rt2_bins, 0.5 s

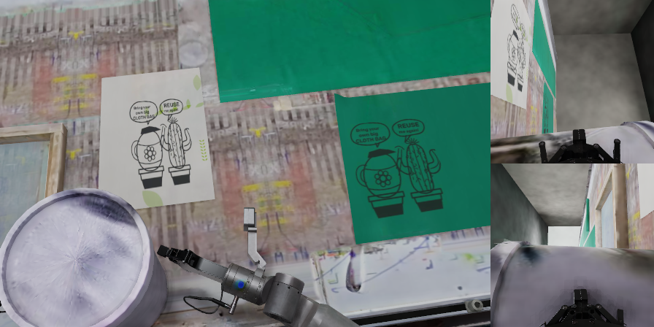R 365 182 170, 48 88 3, 1 3 -100, 0. L 437 411 176, 62 -78 4, -2 4 100, 0. Camera 114 52 1071, 42 -6 -90, -13 -99 0

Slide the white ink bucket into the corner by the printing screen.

0 137 122 132 129 128 129 255 130 139 131 127 127 140 255
